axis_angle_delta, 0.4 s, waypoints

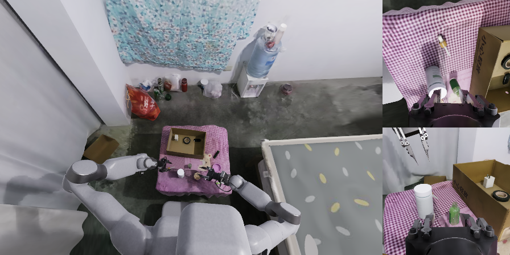R 414 -37 106, 31 84 -45, 94 -35 0, 49. L 415 163 161, 18 -50 -85, 97 -6 24, 34. Camera 78 26 1446, 46 1 -89, 7 -100 2

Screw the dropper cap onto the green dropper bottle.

right position: 4.1 2.3 -3.6; rotation: -0.51 0.14 0.85 5.9; gripper: 4.6
left position: 0.4 7.1 -10.3; rotation: -0.56 0.38 0.74 29.6; gripper: 3.4
